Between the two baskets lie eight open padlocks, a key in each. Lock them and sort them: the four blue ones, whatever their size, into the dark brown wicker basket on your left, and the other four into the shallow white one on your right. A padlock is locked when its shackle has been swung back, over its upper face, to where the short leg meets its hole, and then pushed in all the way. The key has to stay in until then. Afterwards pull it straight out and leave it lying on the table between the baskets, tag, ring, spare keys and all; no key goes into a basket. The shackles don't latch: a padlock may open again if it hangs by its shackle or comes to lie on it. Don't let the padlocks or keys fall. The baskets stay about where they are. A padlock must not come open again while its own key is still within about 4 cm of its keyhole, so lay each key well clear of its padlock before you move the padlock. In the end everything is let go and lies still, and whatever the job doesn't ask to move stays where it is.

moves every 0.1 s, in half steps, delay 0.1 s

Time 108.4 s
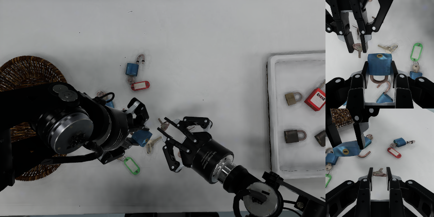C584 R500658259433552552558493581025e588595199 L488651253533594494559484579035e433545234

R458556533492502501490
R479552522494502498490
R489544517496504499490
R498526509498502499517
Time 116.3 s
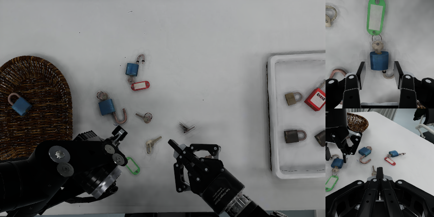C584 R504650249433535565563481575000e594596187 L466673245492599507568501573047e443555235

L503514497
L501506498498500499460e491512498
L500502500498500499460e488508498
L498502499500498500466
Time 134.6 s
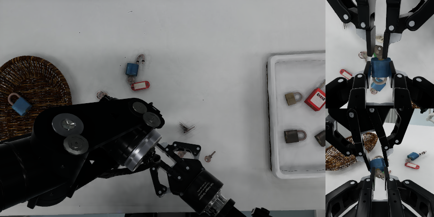C584 R492648248426526562567520572017e586601187 L487651251501600499563500578030e451541235

R522502482 L492500506
R506500489 L496500505
R498498496 L497500503
R498498496
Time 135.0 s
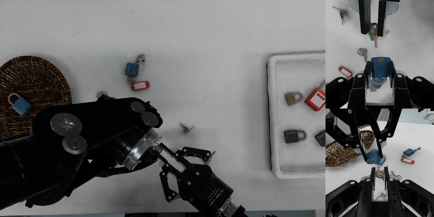C584 R497649245427527563568520571017e590599185 L485651252499600500562500578030e451541235

R498498496
R498498496
hold
R516512528499502494509
R531524559498504490500
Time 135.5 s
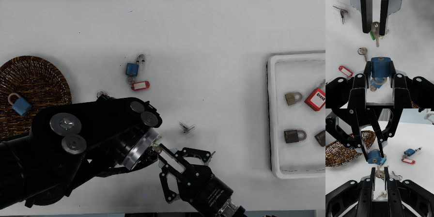C584 R497649245427527562568520571017e590599185 L485651252499600500562500578030e451541235

R544528585498508483500
R546528589497510479500
R543526592495510478500
R540526593495510478500
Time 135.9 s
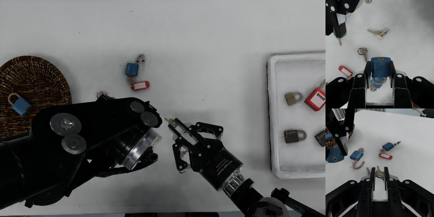C584 R506655259434538565573514566017e590598191 L485651252499600500562500578030e451541235

R527532590497510479500
R515538585495508481500
R491538568494506485500
R477544551495506488500
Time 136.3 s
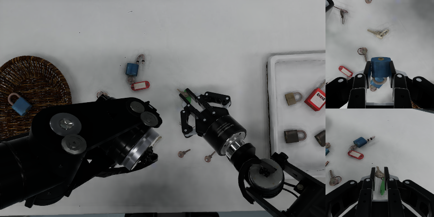C584 R513664279448552568580503560018e582597201 L485651252499600500562500578030e451541235

R465532536498502493500
R470524527498502496500
R482510516498500499518
R488498505500500500518
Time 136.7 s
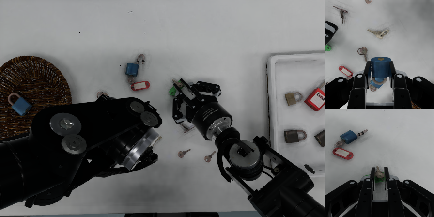C584 R509672285452556568582500558021e570598206 L485651252499600500562500578030e451541235

R497498503500500500511
hold
hold
R499496502
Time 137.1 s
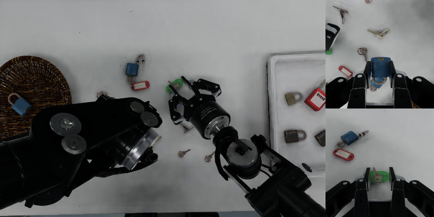C584 R508672286453557567582500558035e568598206 L485651252499600500562500578030e451541235

R499498502
hold
hold
hold
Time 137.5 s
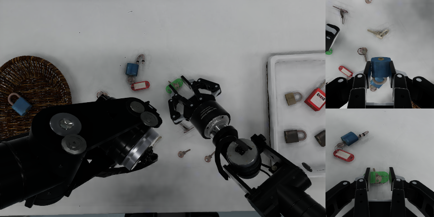C584 R508671286452557567581500558035e568598206 L485651252499600500562500578030e451541235

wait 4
R502478494504498501500 L472500500
R506454489507494501500 L443500500
R512448463511488499500 L412498500502498501490
R511444442514486499500 L395498499
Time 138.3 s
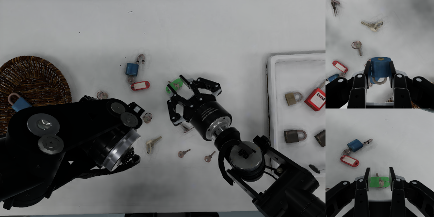C584 R507666285450554568580499560035e573597206 L479651252499600501563500578030e447539235

R503458412517482501489 L383498497500498503490
R497466397523478501489 L382498499e443470481
R495478387520480501481 L385498498503498503490e445470478
R491476391520482501486 L385496501505498504490
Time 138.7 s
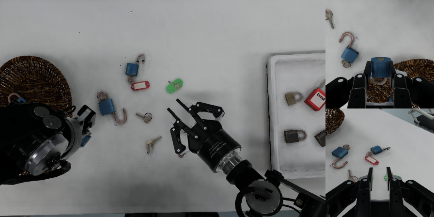C584 R506654266439541567570488571022e588595198 L453651252496600502563501578030e432534232

R492482408513486500480 L383498497
R496486427507492501487 L383498497503498503490
R501494462 L383506497
R501502486 L386514497502498501490
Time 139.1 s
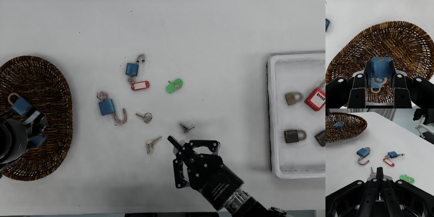C584 R504650250433535565563482575000e593595191 L428651252494600505563500578030e420532227

R504502498 L409544498
Re500506484 L437570498500496503490
Re501506483 L471578491
R501504496 L492576491
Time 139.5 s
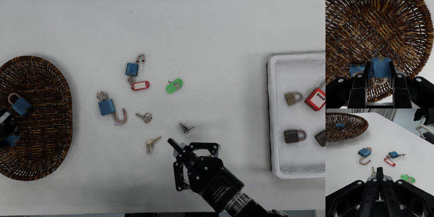C584 R504650249432534565563481575000e594595190 L412660253492599506562500579030e414538225

L504562495
L504550493
L505526494500500500514
L507510495498500499514
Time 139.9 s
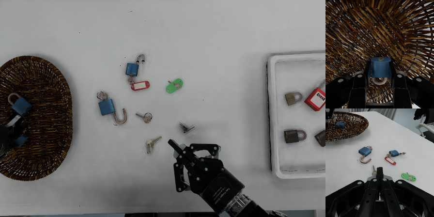C584 R504650249433535565563482575000e594596189 L411671252492599506562501579031e416548227

L506502499498500499511
L504502501
L506502499
L506502499
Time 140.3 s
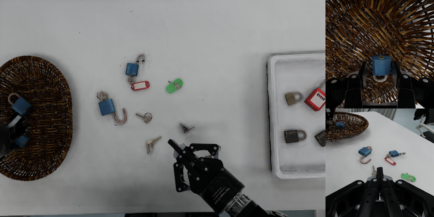C584 R504650249433535565563482575000e594596189 L411672252492599506562501579042e416549227

hold
hold
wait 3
L501476498
L501452498
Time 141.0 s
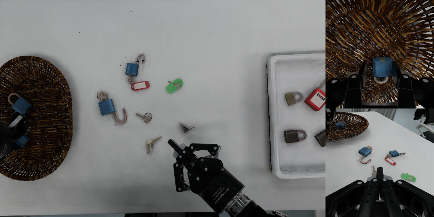C584 R504650249433535565563482575000e594596189 L412672251492600505562501579042e416547227

L501424506500508500500
L505410509500514500500
L547426528497522497500
L583448540495530496500
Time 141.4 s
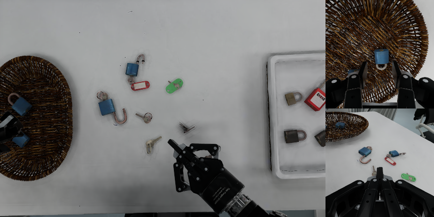C584 R504650249433535565563482575000e594596189 L414658251493600503568503574042e416537226

L606476548494538495505
L608494548494540495505
L610504546494540495506
L609508540491542495500
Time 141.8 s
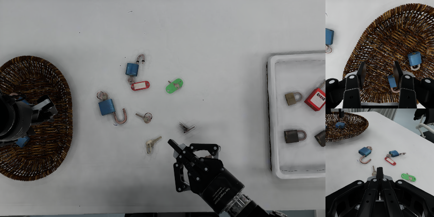C584 R504650249433535565563482575000e594596189 L435653260498600499584503553047e427535230

L606518541494538495505
L603526541494536495500
L584542530494528495500
L566556523497522497500
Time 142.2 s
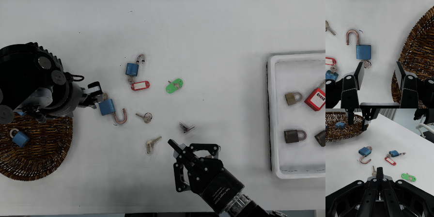C584 R504650249433535565563482575000e594596189 L457657269501600494596501529052e441544235

L533560507497512500500
L515556497
L501532496
L498512496
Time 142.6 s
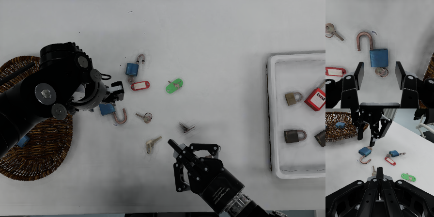C584 R504650249433535565563482575000e594596189 L464667271501600492597500522052e448557235

hold
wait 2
L497516500
L497534500
L499538494
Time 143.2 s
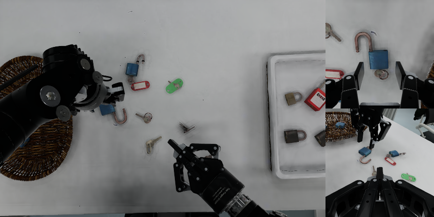C584 R504650249433535565563482575000e594596189 L463669271501600493597500522052e449559235

L499534494
L500522497
L500516497
L501508498500500500460
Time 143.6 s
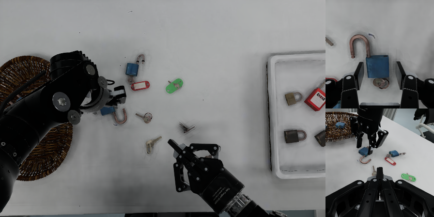C584 R504650249433535565563482575000e594596189 L463675271501600493597501522052e450566233

L500502497500500500460
L500500500500500500461
L499500502500500500466
L499500502500500500466
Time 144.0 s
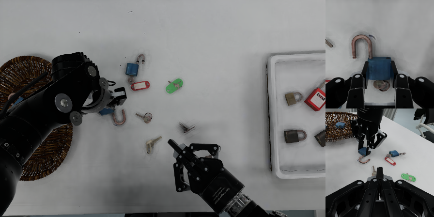C584 R504650249433535565563482575000e594596189 L463676271501600492598501522035e450566233

L498500499500500500466
hold
hold
hold
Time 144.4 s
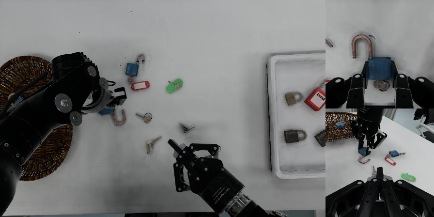C584 R504650249433535565563482575000e594596189 L463676271501600492598501522035e450566233

hold
L499474502
L499448502
L509418505501482493490
L517402498501464486490
L546414476499446479490
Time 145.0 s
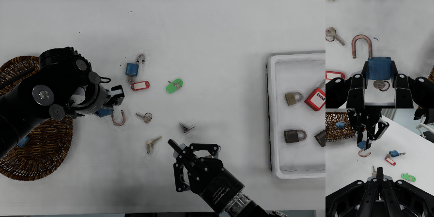C584 R504650249433535565563482575000e594596189 L465665269505599491595498531035e446555235

L575430453495436475490
R525490489500496500500 L584452439489442475490
R546478478499492502500 L578466443489450478490
R530494499497490500500 L564478454491464485490
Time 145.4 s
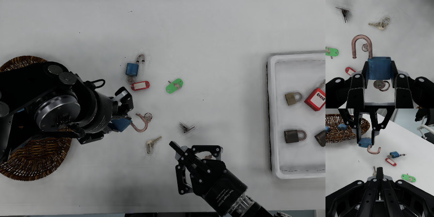C584 R506648247431534564562482577000e596594189 L480653259526596493571486569035e438542235

R498512522497490500500 L550482464493478489490
R489506522e487508510 L528488484498490493490
R494498511 L509494495
L502496504
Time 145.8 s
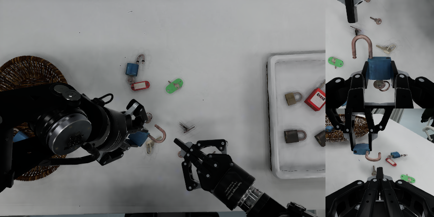C584 R507648249427534559558484580000e598593190 L488651252533594493560485579035e437541234

L503498503
L503498503
L503498503
L503498503
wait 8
R479510516
R458520533
R460508529
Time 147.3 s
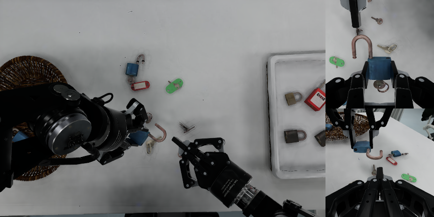C584 R506650250428535559558484580000e596594190 L488650252533594494559484579035e436540234

R472498518
R481476510
R482454506
R483446504
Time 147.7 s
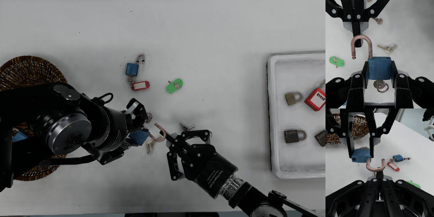C584 R499649254427535559557484580000e591596193 L488650252533594494559484579035e436540234

R486450504
R482470490
R478488479
R474502466
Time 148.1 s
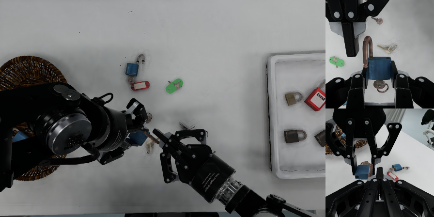C584 R496641254428535560558483580000e592595194 L488650252533594494559484579035e436540234

R474506463
R475514464
R477518465
R489520478
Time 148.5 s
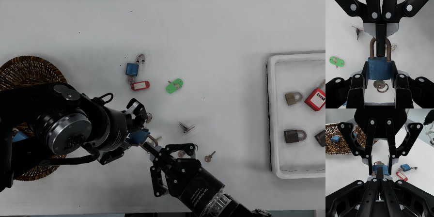C584 R491643248427534560558483580000e590597192 L488650252533594494559484579035e436540234

R498518490
R503510497
R503508497
R508496494
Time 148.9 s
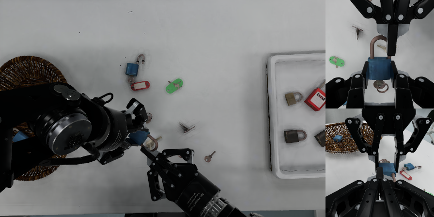C584 R490645245427533560558484580000e589598191 L488650252533594494559484579035e436540234

R515486491
R530484491
R545490493
R541508497
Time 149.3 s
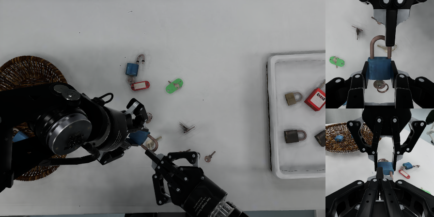C584 R494643243427534559557484580000e592597190 L488650252533594494559484579035e436540234

R528522500e510498485
R506522508e494508492
R491516511
R481508513
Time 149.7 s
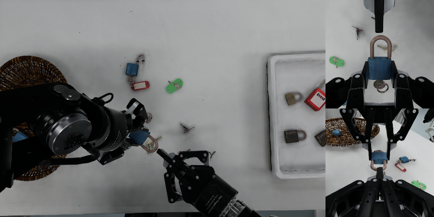C584 R498646244428535559558484580000e594596188 L488650252533594494559484579035e436540234

R483508514
R491504511
R496502505
R512498492 L504498495
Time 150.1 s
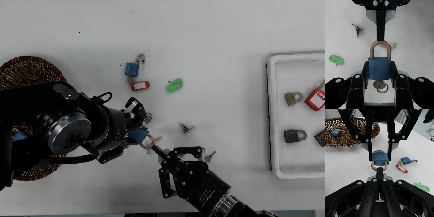C584 R496648246427535559558484580000e591598189 L487651253532594495559484579035e436540234

R527496480 L504498495
R536490472
R537486471
R522490482
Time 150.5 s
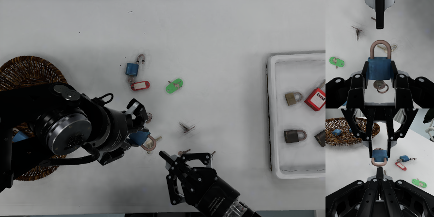C584 R500646242427534559558484580000e595596187 L488650252533594494559484579035e436540234

R511500493
hold
hold
hold
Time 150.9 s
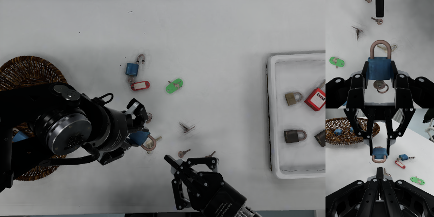C584 R502645241427534559558484580000e597594185 L488650252533594494559484579035e437540234

R499494502498500499514 L499500502513534500490
R493488505497500497512 L499500502525568498490
R491482508497500497520 L504500495531590494490
R491480511498500496512 L502500494535604492490
R494488508501500498519 L502500494536606494490
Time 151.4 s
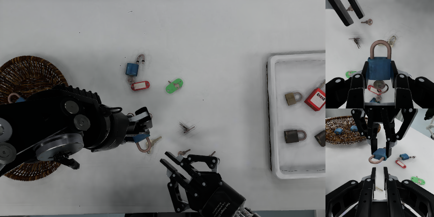C584 R501644241428537558557485580015e598594186 L488650253533594495586472542035e438538234

R498492506502500501513 L501500496535600495490
R500498503500500500508 L501500493519560495490e490502500
R499498502500500500513 L499500494519560495490e486506499
R499498502500500500512 L498502496515548497490
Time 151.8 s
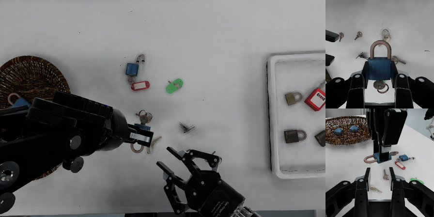C584 R501643242428538558557484581034e598593187 L488650253533594496590467472035e438537234

R499496502500500500507 L498502493519562495490
L498504496532590495490
L498502496521560497490
L501500496521566497490
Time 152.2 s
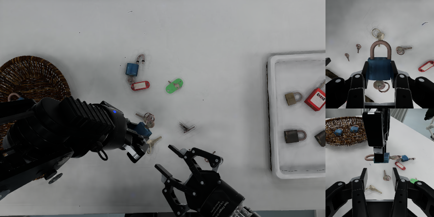C584 R500643242428538558557484581045e598593187 L488650253534594496558475422035e437537234

L501502498534598494490
L501502498536606494490
L500500497535600495490
L501500498534594494490e514500501
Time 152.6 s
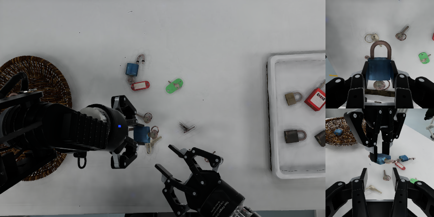C584 R500643242428538558557484581045e597594187 L488650252535593494491497400035e441536234

R488508511 L501500498528578494490e512502502
R474514522 L500502500522562495490
R466514526 L500502500511534499490
R465514523 L502502501503508500490
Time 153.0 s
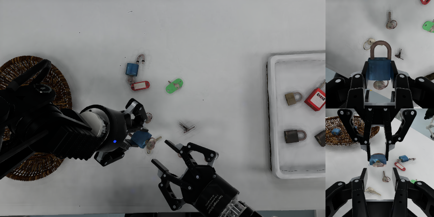C584 R498645245429538559557484580045e595595189 L488650252535593493443516420035e443536234

R472512518
R476508514
R486504507502500501460
R493500502500500503460
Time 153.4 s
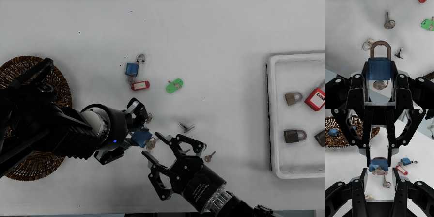C584 R493647248429538559557484580039e590598191 L488650252535593493441516421035e444536234

R498500499500500500467
R498500499500500500475
R498500499500500500475
R498500499500500500475
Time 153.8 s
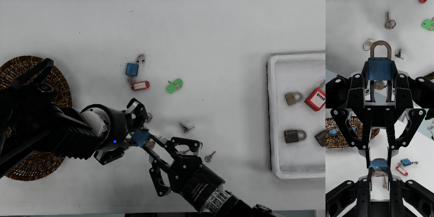C584 R493647249429538559557484580025e589598192 L488650252535593493441516421035e444536234

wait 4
R504498495
R506494492
R514490486
R521488481
R529488480
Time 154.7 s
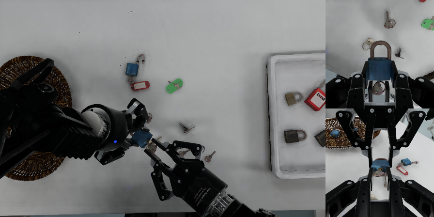C584 R494645246428538558557484581024e591597190 L489650252535593493441517421035e444536234

R535488480
R499514463494496498490
R461542450488492495490
R433556453484490494490
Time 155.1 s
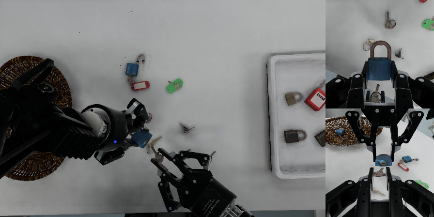C584 R496646241428540557556485582023e593596188 L488650252535593493441516421035e444536234

R421560458482488493490
R418560487482486493490
R417560512482486493490
R438558524487490494490
